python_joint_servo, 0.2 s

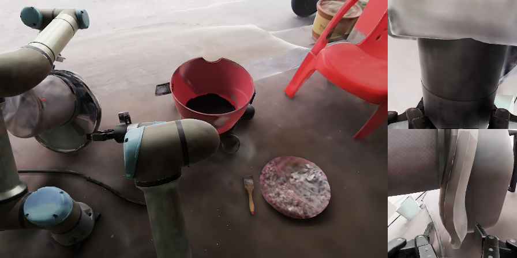R joints 125 -42 103 -207 -24 192, 313 384 135, -25 94 -23, 74 3 -68, 57. L joints 112 -54 63 -59 -65 -75, 417 736 210, -72 16 -68, -69 -5 72, 73. Camera -73 -208 975, 55 21 -81, 36 -93 0
right.servo_j([2.189, -0.726, 1.798, -3.610, -0.423, 3.352])
right.gripper.move(0.057)
left.servo_j([1.959, -0.940, 1.104, -1.022, -1.141, -1.316])
left.gripper.move(0.073)

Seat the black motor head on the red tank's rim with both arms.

right.servo_j([2.194, -0.722, 1.792, -3.614, -0.427, 3.359])
right.gripper.move(0.058)
left.gripper.move(0.033)
